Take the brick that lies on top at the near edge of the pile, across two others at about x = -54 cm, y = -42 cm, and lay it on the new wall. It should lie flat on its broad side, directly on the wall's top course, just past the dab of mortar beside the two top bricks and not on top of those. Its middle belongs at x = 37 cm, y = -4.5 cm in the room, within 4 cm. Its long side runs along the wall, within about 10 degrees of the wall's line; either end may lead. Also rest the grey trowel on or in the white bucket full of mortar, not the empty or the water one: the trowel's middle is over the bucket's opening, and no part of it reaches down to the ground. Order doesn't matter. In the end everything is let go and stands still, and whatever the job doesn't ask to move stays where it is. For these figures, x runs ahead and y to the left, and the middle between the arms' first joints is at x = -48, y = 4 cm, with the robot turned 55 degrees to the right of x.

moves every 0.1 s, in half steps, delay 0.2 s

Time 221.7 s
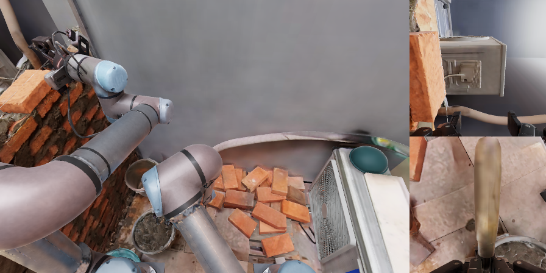C551 R453797347506600496443500418011 L365586407411503545497400500064

hold
R487512496499500497490
R449536481496500494490
R404568460489502488490
R364594434485502482490
R350602419486504479490
R368588421488504479490
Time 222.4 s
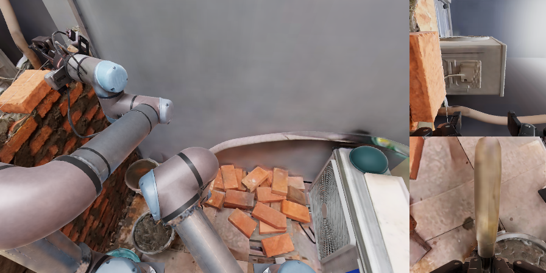C551 R450799346507600495443500418011 L365586407411503545497400500064

R407564438492502485490
R445540457495502490490
R473522474497500495490
R488512486
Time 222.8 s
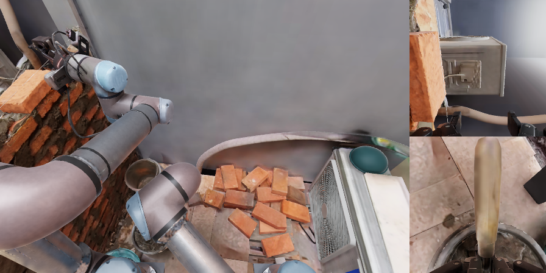C551 R432811337515598489442500419011 L365586407411503545497400500064

R496508492
R499504496
R501504496
hold
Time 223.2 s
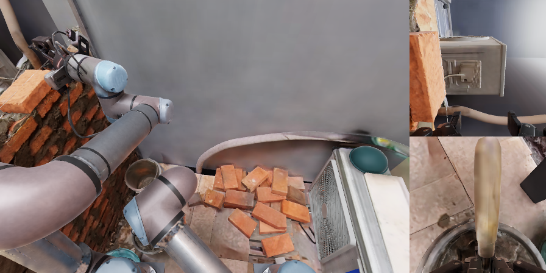C551 R429813335517598488442500419011 L365586407411503545497400500064

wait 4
R503510499
R503522499
R503534497
R501542496
